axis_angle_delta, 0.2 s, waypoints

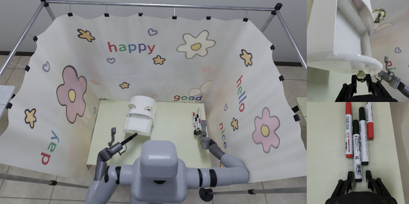R 422 -350 21, 64 -2 -77, -3 -100 1, 27. L 312 169 192, 66 -69 -28, -5 -42 91, 21. Camera -86 38 1427, 49 0 -87, 3 -100 1

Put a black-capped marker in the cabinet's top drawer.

right position: 0.0 0.1 0.0; rotation: 0.62 -0.62 0.48 0.1; gripper: 2.5
left position: 0.0 0.0 0.0; gripper: 1.3
